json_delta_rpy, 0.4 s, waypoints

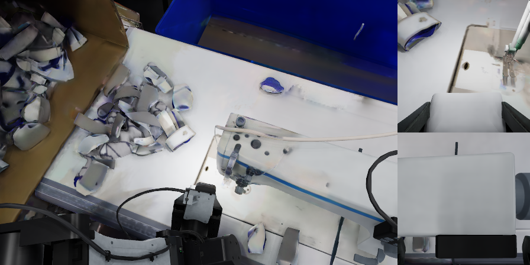R 273 -275 309, 47 0 -89, 1 -100 0, 98. L 236 94 49, 86 18 -48, 19 -98 -1, 58. Camera 46 27 812, 40 15 -90, 36 -93 0

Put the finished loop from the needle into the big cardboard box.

{"right": {"position": {"x": -0.1, "y": 0.0, "z": 0.2}}, "left": {"position": {"x": 23.4, "y": 133.4, "z": 55.5}, "rotation": {"roll": -1.3, "pitch": 4.8, "yaw": 10.1}, "grip": 0.55}}
